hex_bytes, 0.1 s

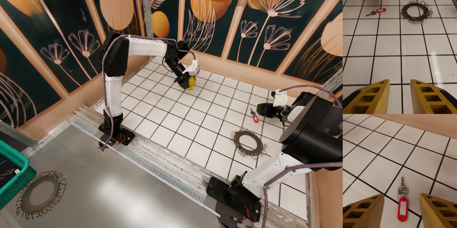R 476 536 465, -2 58 81, 100 2 1, 44. L 111 484 562, 65 65 -38, -50 -1 -87, 23. Camera 637, 0 79 62, 100 0 0

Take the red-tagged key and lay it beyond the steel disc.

done
